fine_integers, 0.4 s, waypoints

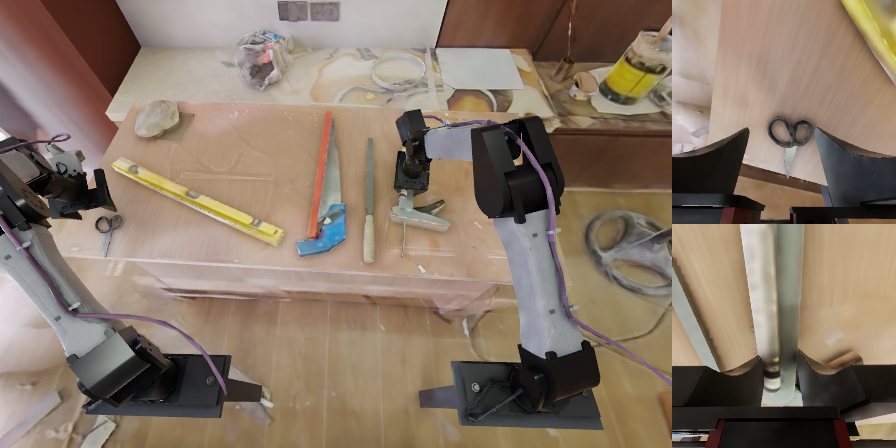R 498 -177 29, 35 -6 -93, -14 -99 1, 37. L 410 675 41, 38 13 -91, 31 -95 -1, 86. Camera -29 2 759, 49 2 -87, 2 -100 -1
49829,-17681,2930,30462,-2074,5615,3681,40978,67456,4132,-29659,-4636,-6221,8647

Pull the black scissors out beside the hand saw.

49640,-17713,2777,30530,-2013,5468,0,39749,66066,1163,-30118,-4785,-5487,8672
